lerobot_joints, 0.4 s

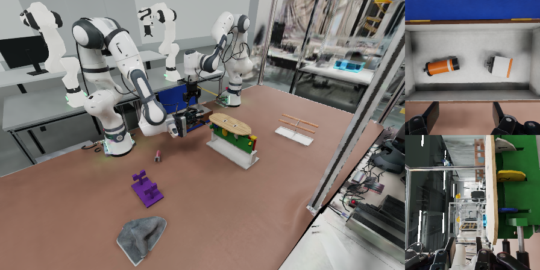R joints 41 -1 -8 -163 135 101 -78, 302 -109 248, 19 98 2, 1 1 -100, 29. L joints -77 5 -7 -128 0 133 94, 70 1 190, -1 0 -100, -3 100 0, 72. Camera 1050 -716 775, -63 52 -58, 64 77 0
{"right_j1.pos": 41.2, "right_j2.pos": -0.9, "right_j3.pos": -8.1, "right_j4.pos": -163.3, "right_j5.pos": 135.4, "right_j6.pos": 101.1, "right_j7.pos": -78.3, "right_grip.pos": 35, "left_j1.pos": -76.8, "left_j2.pos": 4.7, "left_j3.pos": -6.8, "left_j4.pos": -127.8, "left_j5.pos": 0.5, "left_j6.pos": 132.6, "left_j7.pos": 94.3, "left_grip.pos": 85}

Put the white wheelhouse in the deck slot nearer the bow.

{"right_j1.pos": 41.0, "right_j2.pos": -1.4, "right_j3.pos": -8.3, "right_j4.pos": -162.8, "right_j5.pos": 134.0, "right_j6.pos": 100.9, "right_j7.pos": -77.1, "right_grip.pos": 69, "left_j1.pos": -76.6, "left_j2.pos": 3.6, "left_j3.pos": -6.5, "left_j4.pos": -129.0, "left_j5.pos": 0.3, "left_j6.pos": 133.3, "left_j7.pos": 93.8, "left_grip.pos": 100}
